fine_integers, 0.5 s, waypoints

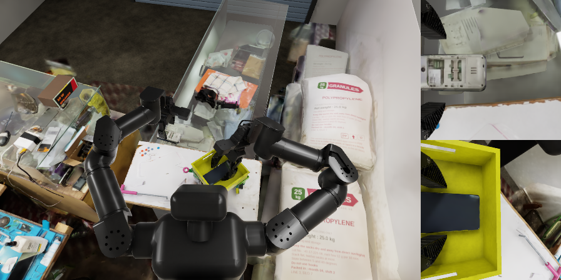R 308 -78 120, -29 41 -87, 82 57 0, 66. L 586 168 38, 1 -2 -100, -95 31 -1, 87. Camera -159 -7 1091, 55 -3 -84, -2 -100 3
30789,-7843,12007,-12346,-23540,-3245,6634,58626,16768,3754,18406,-25395,297,8750

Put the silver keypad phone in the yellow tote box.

30892,-7802,16800,-12343,-23578,-3317,6721,58253,16547,1060,18721,-25340,-35,8778
